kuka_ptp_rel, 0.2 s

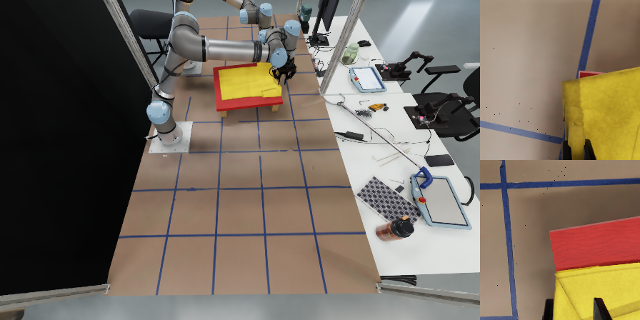R joints 99 -57 66 -100 -88 -259, 695 -128 209, 0 0 -100, -100 4 0, 33. L joints -91 -111 -96 -63 93 -14, 604 241 137, 2 5 -100, 21 -98 -5, 12. Camera 468 -1109 985, -3 50 -87, 100 0 -3

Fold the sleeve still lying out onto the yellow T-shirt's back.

R: GRIP(33.1)
L: PTP_REL {A1 -3.16, A2 0.12, A3 2.40, A4 -2.10, A5 3.77, A6 -1.48}
L: GRIP(0.0)
